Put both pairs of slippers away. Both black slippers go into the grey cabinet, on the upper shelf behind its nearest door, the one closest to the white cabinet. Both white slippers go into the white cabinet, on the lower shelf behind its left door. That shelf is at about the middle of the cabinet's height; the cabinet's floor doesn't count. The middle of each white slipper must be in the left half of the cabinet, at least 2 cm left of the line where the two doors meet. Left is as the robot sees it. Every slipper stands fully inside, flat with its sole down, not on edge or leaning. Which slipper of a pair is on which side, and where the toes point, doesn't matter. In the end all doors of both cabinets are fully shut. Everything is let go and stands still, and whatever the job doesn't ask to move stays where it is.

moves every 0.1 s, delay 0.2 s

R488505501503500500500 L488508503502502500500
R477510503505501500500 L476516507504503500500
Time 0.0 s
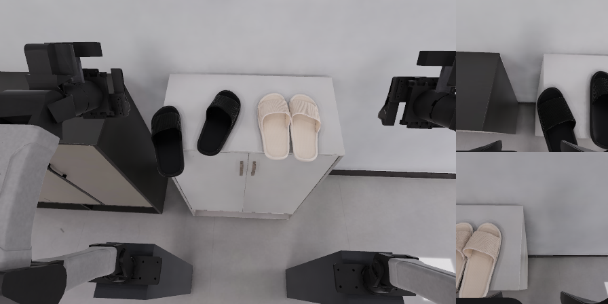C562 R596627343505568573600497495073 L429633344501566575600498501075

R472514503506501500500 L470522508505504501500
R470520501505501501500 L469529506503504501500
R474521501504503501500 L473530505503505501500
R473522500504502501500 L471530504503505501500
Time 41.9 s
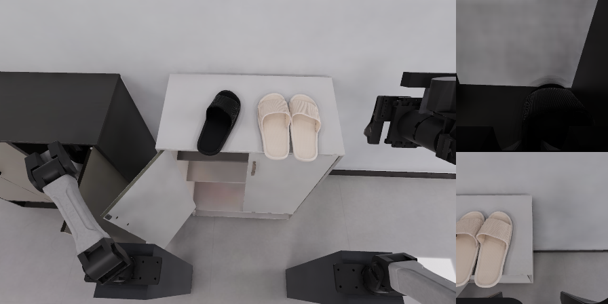C562 R587631334504568573600499495073 L362745390508518598599491494024

L496481473505506505500
L495477473505507507500
L495473472505507508500
L497472471504508507500
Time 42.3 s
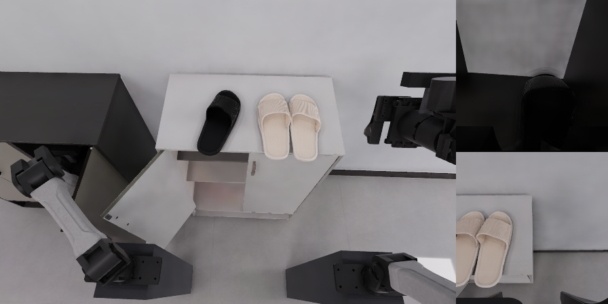C562 R587631334504568573600499495073 L362743377509518598599488493024

L497463464501507506500
L500456459497507504500
L506449459494507502500
L508446464493507502500
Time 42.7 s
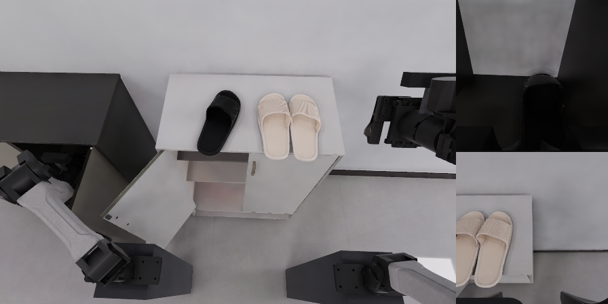C562 R587631334504568573600499495073 L361736366512519598599489490024

L514447468493506502500
L522451468491506500500
L528455470491505498500
L530455472491504497500
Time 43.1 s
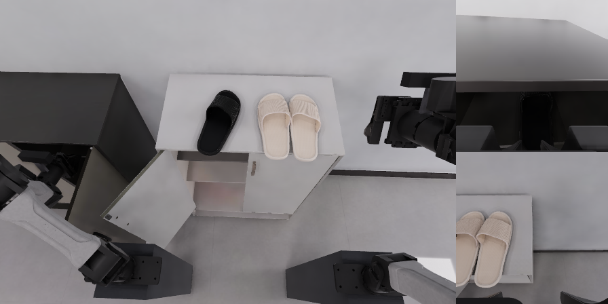C562 R587631334504568573600499495073 L361715354514524596599493488024

L534455478491503498500
L538455483491502499500
L546460493491502500505
L555467501491502500505
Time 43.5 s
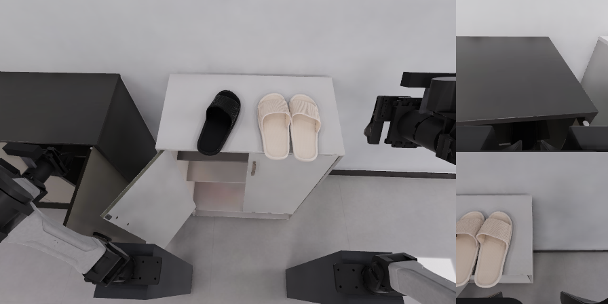C562 R587631334504568573600499495073 L368695347515529594599494486024

L555481504492501499505
L549491503493499498500
L540496503493497498500
L526500502494497497500
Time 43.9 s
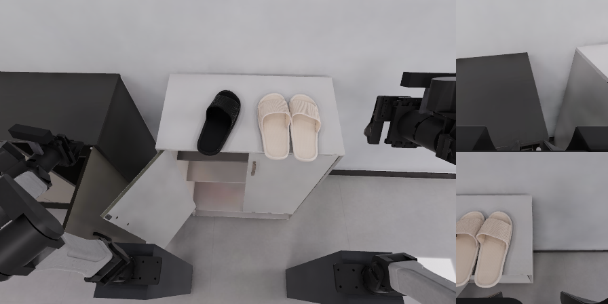C562 R587631334504568573600499495073 L384680348518533593598500481029

L526498504496497498500
L529498504497498499500
L537497505497498499500
L530496506
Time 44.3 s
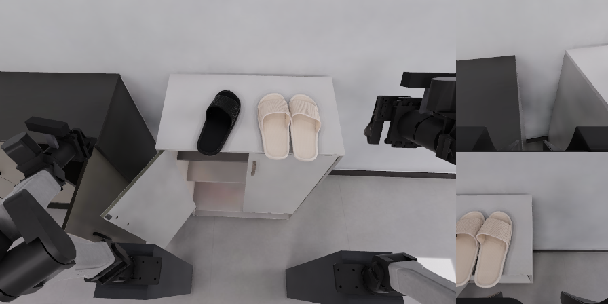C562 R587631334504568573600499495073 L395677349517535592598500481029

L527496507499498500500
L529498507499497500500
L536498508500498500500
L529496508
